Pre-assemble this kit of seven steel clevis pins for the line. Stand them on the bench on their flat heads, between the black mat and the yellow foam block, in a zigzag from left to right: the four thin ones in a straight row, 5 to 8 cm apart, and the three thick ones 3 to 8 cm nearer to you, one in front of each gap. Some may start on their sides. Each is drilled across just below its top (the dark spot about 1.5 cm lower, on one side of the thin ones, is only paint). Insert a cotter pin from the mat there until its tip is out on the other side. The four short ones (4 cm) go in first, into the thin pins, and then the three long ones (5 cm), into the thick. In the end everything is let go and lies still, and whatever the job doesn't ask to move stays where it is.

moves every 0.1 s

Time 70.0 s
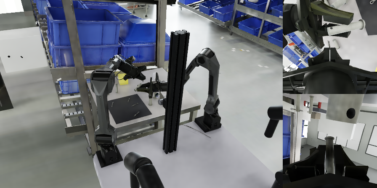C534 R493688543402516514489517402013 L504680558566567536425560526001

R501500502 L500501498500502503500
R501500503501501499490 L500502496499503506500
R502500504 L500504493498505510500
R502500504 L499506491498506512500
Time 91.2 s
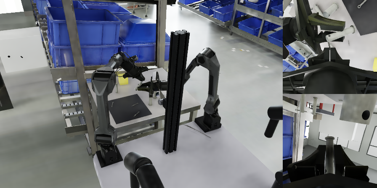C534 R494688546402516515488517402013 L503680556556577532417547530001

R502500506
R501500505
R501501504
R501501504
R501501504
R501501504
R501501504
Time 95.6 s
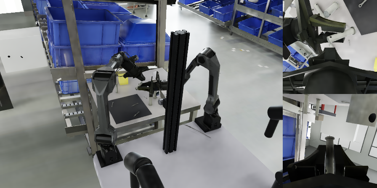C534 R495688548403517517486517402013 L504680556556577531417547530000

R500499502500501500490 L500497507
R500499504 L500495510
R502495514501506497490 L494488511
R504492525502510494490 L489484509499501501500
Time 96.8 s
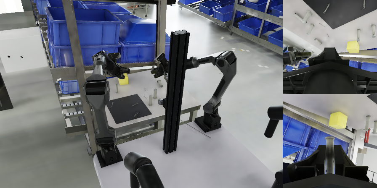C534 R520676576438551559440517422013 L472669539538577550409521536000

R542501483474510488490 L463523447509500517500
R532501474476504491490 L469526453507501515500
R520503476482501494490 L479524467505501511500
R514505482487500495490 L486521477503501509500
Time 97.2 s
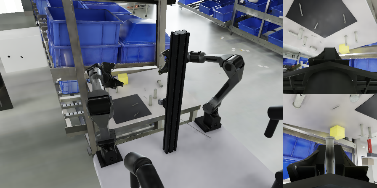C534 R529674570444566550436504423013 L463673524527577558408504538000

R508508491492500496490 L493516490500500505500
R505509496495500496490 L496512498
R503509499496500496490 L497511502
R503509500497500496490 L498510502
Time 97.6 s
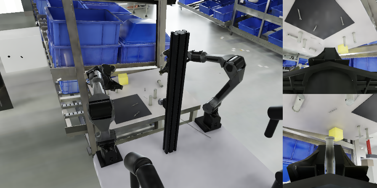C534 R530673567444568547436502423013 L462674521524576560408500538000

R503509500497500496490 L498510502
R503510500497500496490 L498510502
R502509500497500497490 L498509502
R501508501498500498490 L499508502
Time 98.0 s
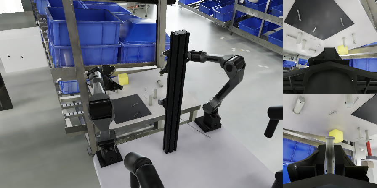C534 R531674567446570546436502423013 L461676521524577559407500538000

R500506501 L499506501
R500504500 L500503501
R500502500
hold
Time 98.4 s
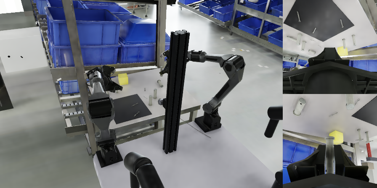C534 R531675567446571546437502423013 L461677522524578558407500538000

hold
hold
hold
R508499502500502500490 L501498504499500500520
R515498504500505500490 L501497509498500499520
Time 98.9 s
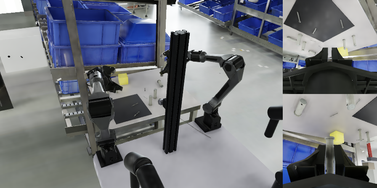C534 R532675568447571546435502424013 L461678522524578557408500538013

R531496507501511501490 L502495521496498499511
R545493509503515501490 L503492530494497498500
R562493509504521501490 L506493542492495498500
R571493507505524501490 L509495549491494499500
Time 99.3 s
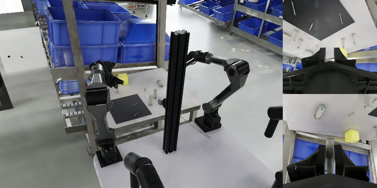C534 R547673571455569557422502437013 L462677534523582552406504535019

R575496502505527501490 L515500553491493500500
R575498498505527501490 L518503553491492500500
R566501495504525501490 L522506553492492501500
R557503493504522500490 L525508552493491502500
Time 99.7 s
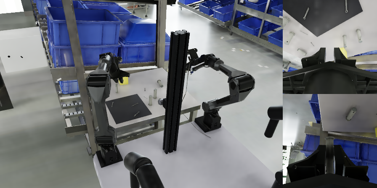C534 R571671570473564572407503463013 L470682554519588543404508527019

R541504493503517500490 L531511550495491503500
R530504495502512499490 L534512548497491504500
R517504498501507499490 L537515545499490504500
R508504500500503498490 L539515543500490504500
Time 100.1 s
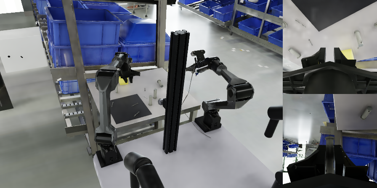C534 R580671568482562577403503475013 L481693570514592538402507518019

R503504501 L543516538502489504500
R502504502 L545516535503489505500
R501504502 L541512528505490505500
R501504502 L536506523506491505500
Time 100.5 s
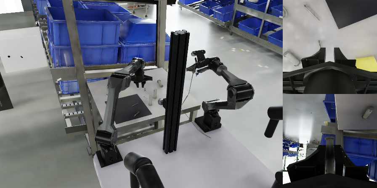C534 R580671568484561577403504476013 L501712583505593535400503507019

R501503502 L524494515507493504500
R500502502 L514483511507494503500
L502472507507496502500
L496470503506498502500
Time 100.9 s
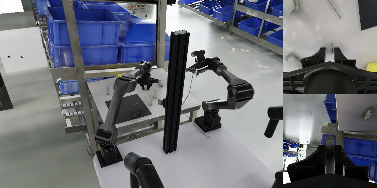C534 R581671568484562577403505476013 L508717587502593538400502502019

L492470501505499502500
L492470501505499503500
L492470501505499503500
L492470500505499502500
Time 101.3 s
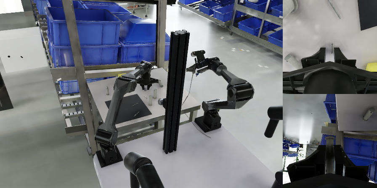C534 R581671568484562577403505476013 L508717586502593538400501502019

L493472501505499502500
L495475501504499501500
L496482500
L498491501
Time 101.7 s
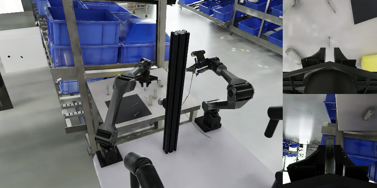C534 R580671568484562577403505476013 L506711586499592540400499501019

L500495501
L500498501
L500498501
hold
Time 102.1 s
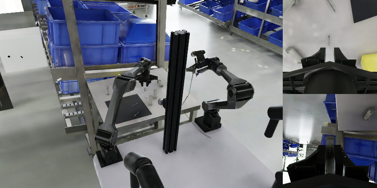C534 R580671568484562577403505476013 L506710587500591541400499501019

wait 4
L500503500
L500505501
L500511501
L500516501
L500520501
